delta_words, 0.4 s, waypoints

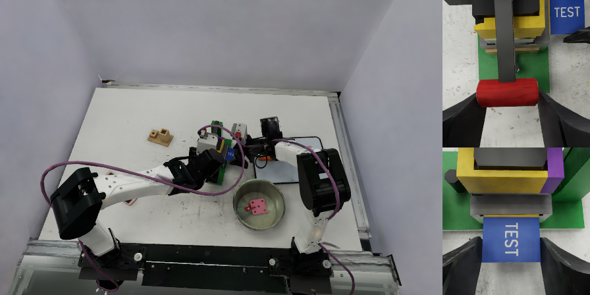R 56 874 523, -84 49 21, 23 -3 97, 55. L -45 823 441, 16 64 76, 97 4 -23, 52. Camera 935, 1 84 54, 100 -1 0

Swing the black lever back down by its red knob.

R left 4 up 2 near 1 ccw 1 tipleft 1 close 40 L left 2 up 23 near 2 tipnear 1 ccw 1 open 26
